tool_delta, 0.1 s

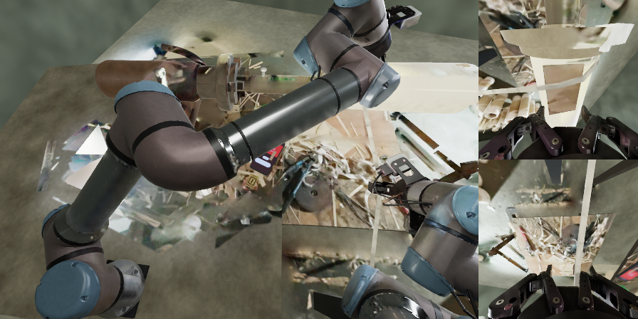R 385 634 243, 6 86 50, -99 0 12, 50. L 388 461 533, 60 79 15, 13 -28 95, 81. Camera 744, -6 88 48, 100 7 0

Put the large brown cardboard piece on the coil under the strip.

R500500500500500500499 L488500467500501499480
